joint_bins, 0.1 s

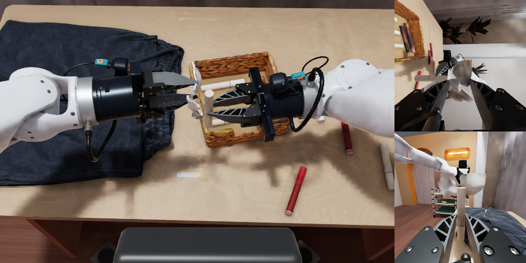R joints -9 -51 -36 -70 99 -41 68, 404 -16 214, -13 99 0, 99 13 0, 14. L joints 5 -30 25 -100 -150 34 -31, 400 19 270, 14 -99 -8, 1 -8 100, 38. Camera 8 3 851, 48 1 -88, 0 -100 -1

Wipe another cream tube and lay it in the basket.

128 128 128 128 128 128 128 0 131 127 128 130 131 127 125 0
